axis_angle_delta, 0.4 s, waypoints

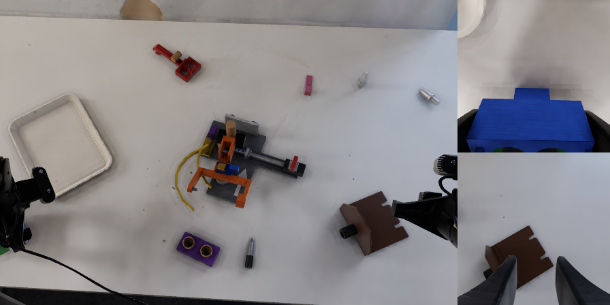R 227 -315 243, 58 -7 -81, -10 -99 1, 30. L 204 458 38, -13 24 -96, -85 -53 -1, 78. Camera -1 -14 873, 43 4 -90, 6 -100 -2

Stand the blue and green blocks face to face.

right position: 0.4 0.8 0.0; rotation: 0.91 -0.41 0.00 1.3
left rotation: 0.26 0.92 -0.29 0.5; gripper: 9.1
